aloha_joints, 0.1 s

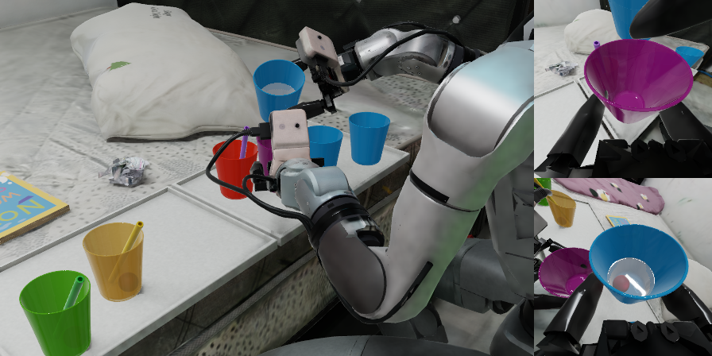R joints -46 -25 20 -5 -1 37 32, 392 -25 195, 67 60 -43, 74 -49 46, 63. L joints -24 22 -18 -10 -13 33 -12, 348 15 111, 76 -57 -32, -60 -80 -1, 63. Camera -181 583 513, 61 -63 -48, -71 -70 0
[-0.417, 0.388, -0.315, -0.168, -0.230, 0.571, -0.217, 0.80, -0.802, -0.428, 0.353, -0.095, -0.017, 0.640, 0.565, 0.81]

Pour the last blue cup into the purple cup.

[-0.416, 0.384, -0.308, -0.177, -0.237, 0.581, -0.214, 0.61, -0.809, -0.433, 0.341, -0.095, -0.018, 0.636, 0.560, 0.60]
